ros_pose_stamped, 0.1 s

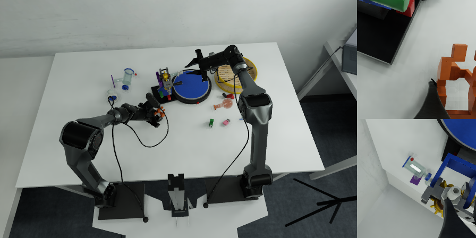R 509 -80 166, 20 79 -58, -83 -18 -53, 25. L 340 82 42, 34 -49 -80, -83 -56 -1, 41. Camera -144 -4 924, 46 -1 -89, -6 -100 -1
right_pose: {position: {x: 0.5086, y: -0.0798, z: 0.1663}, orientation: {x: -0.756, y: 0.466, z: 0.139, w: 0.439}}
right_gripper: {position: 0.0252}
left_pose: {position: {x: 0.3405, y: 0.0822, z: 0.0421}, orientation: {x: 0.838, y: -0.445, z: 0.281, w: 0.145}}
left_gripper: {position: 0.0409}

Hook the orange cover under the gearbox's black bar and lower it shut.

right_pose: {position: {x: 0.5086, y: -0.0798, z: 0.1662}, orientation: {x: -0.756, y: 0.465, z: 0.138, w: 0.439}}
right_gripper: {position: 0.0259}
left_pose: {position: {x: 0.3407, y: 0.0812, z: 0.0568}, orientation: {x: 0.837, y: -0.446, z: 0.283, w: 0.147}}
left_gripper: {position: 0.0269}
